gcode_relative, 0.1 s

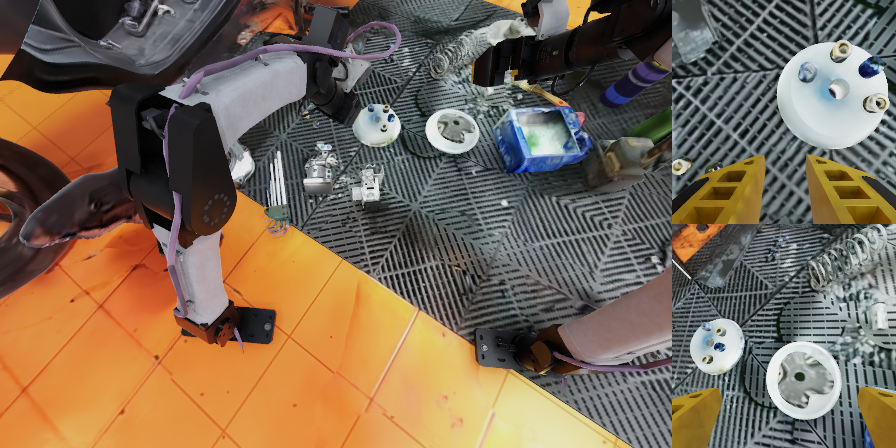R 517 -208 191, 55 35 -76, 33 -93 -18, 93. L 506 92 88, 43 -29 -85, -56 -83 0, 28. Camera 73 59 560, 29 6 -95, 8 -100 -4

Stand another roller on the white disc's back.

T1 G91 G1 X0.0 Y0.0 Z0.0 A0.0 B0.0 C0.0 S93.4
T2 G91 G1 X6.0 Y20.1 Z-8.2 A0.0 B-0.1 C-1.6 S27.3
